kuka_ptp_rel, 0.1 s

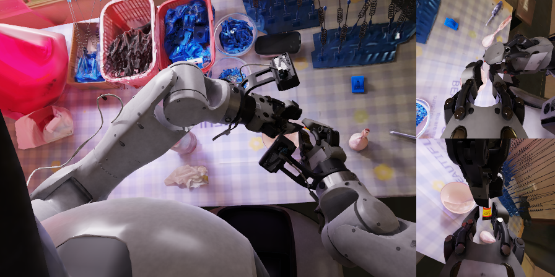R joints -101 -18 45 -132 -92 29 25, 296 -181 112, 80 33 -50, 59 -57 57, 26. L joints 57 -84 -40 -91 38 -16 -64, 301 -157 128, -8 -76 -65, -87 -27 42, 12. Camera 136 -181 861, 18 27 -95, 4 -96 -26

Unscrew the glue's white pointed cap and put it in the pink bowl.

R: PTP_REL {A1 -0.23, A2 0.97, A3 0.22, A4 1.10, A5 2.04, A6 -0.43, A7 -4.56}
L: GRIP(0.0)
